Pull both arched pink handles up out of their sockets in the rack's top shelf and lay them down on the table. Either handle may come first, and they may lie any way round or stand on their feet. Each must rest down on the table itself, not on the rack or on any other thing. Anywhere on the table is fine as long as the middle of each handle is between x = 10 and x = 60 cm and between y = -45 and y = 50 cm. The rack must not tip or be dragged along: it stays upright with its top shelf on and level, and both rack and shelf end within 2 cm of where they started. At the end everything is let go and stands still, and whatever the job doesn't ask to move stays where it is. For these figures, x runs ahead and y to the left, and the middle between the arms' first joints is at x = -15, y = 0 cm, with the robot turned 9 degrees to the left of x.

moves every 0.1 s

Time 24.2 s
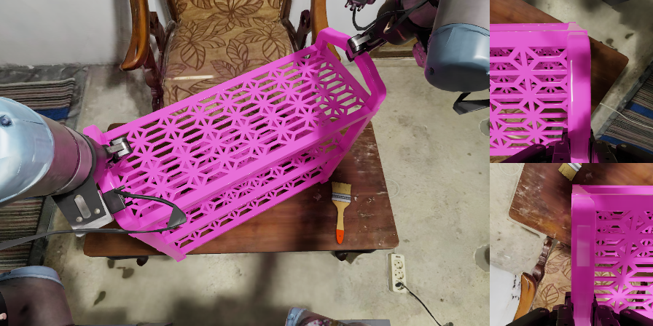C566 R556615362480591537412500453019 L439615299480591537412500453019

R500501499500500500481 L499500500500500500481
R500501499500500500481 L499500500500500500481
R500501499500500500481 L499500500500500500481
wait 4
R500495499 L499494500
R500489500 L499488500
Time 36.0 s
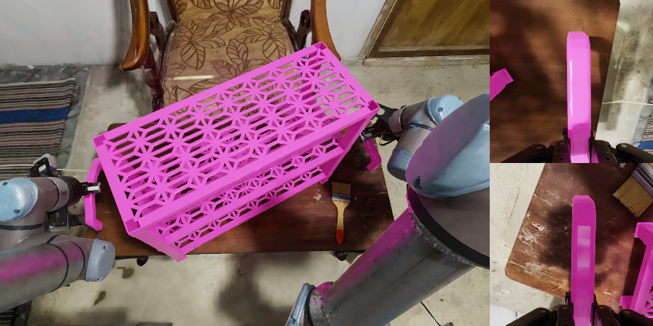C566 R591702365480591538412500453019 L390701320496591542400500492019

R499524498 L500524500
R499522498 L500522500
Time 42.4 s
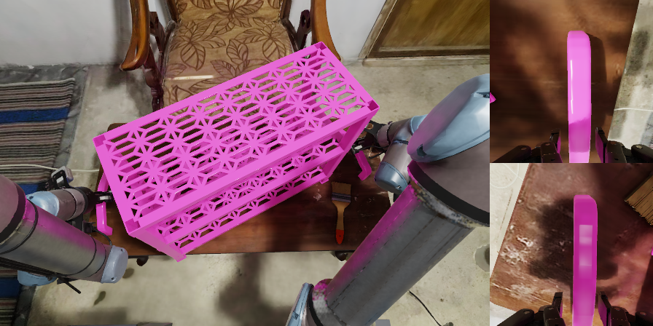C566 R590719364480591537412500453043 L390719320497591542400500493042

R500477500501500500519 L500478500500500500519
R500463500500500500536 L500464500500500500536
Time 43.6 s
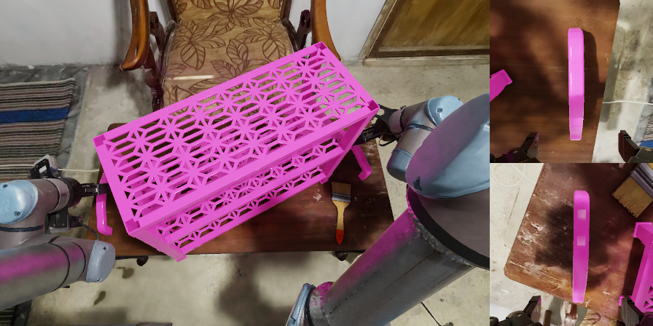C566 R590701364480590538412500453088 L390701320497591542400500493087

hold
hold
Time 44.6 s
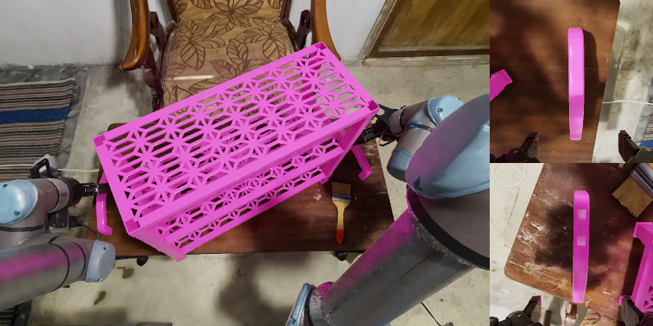C566 R590701364480590538412500453088 L390701320497591542400500493087

done
